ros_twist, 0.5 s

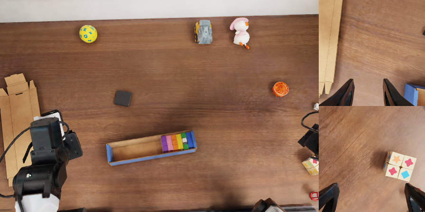R 191 -425 132, 25 -22 -94, -73 -68 -4, 78. L 234 288 152, 55 18 -82, 30 -95 -1, 36. Camera 33 30 896, 37 -1 -93, -3 -100 0

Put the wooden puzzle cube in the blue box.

right_twist: {linear: {x: -0.047, y: -0.051, z: -0.067}, angular: {x: 0.09, y: 0.13, z: -0.37}}
right_gripper: {position: 0.079}
left_twist: {linear: {x: -0.008, y: 0.076, z: 0.035}, angular: {x: 0.06, y: -0.10, z: 0.01}}
left_gripper: {position: 0.036}
